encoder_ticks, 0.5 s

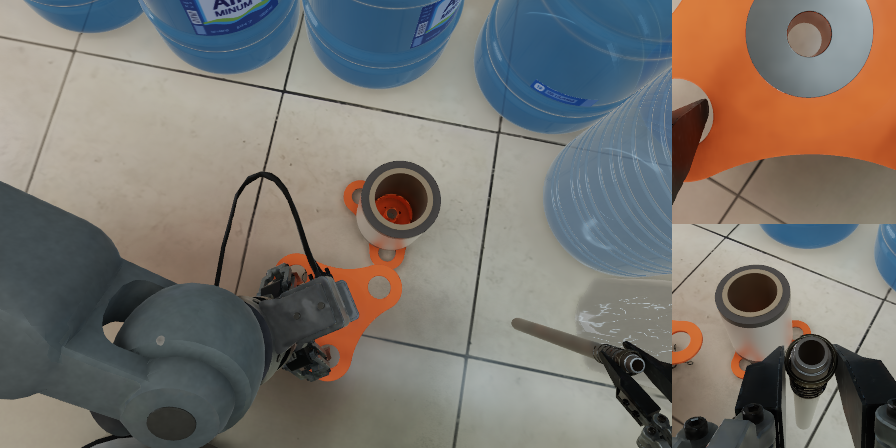R joints -37 -8 -40 128 62 1 -4, 355 -212 380, 55 55 -63, 71 -71 0, 22. L joints 2 -50 83 -117 -104 30 -52, 277 47 184, 18 -17 -97, -68 -73 0, 87. Camera 290 28 772, 18 7 -98, 41 -91 1
1629,1963,1595,3499,2759,2057,2000,22,2072,1474,2988,720,867,2394,1451,87

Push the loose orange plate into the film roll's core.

1629,1963,1595,3499,2759,2057,2000,0,1967,1425,2985,815,796,2433,1528,67
